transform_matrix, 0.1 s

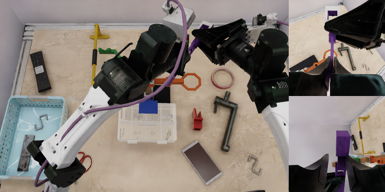R 422 -138 389, 81 56 -19, -6 -25 -97, 37. L 372 -97 382, 67 -61 -42, -56 -79 24, 5. Camera -7 1 983, 40 2 -92, 0 -100 -2
right matrix: 0.589 -0.057 0.806 0.422 -0.790 -0.249 0.560 -0.138 0.169 -0.967 -0.192 0.389; gripper: 0.037
left matrix: 0.481 -0.562 0.672 0.372 -0.077 -0.791 -0.606 -0.097 0.873 0.240 -0.424 0.382; gripper: 0.005

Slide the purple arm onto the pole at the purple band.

right matrix: 0.581 -0.070 0.811 0.422 -0.797 -0.252 0.549 -0.141 0.166 -0.965 -0.202 0.388; gripper: 0.036
left matrix: 0.471 -0.567 0.676 0.373 -0.069 -0.788 -0.612 -0.098 0.880 0.242 -0.410 0.386; gripper: 0.000
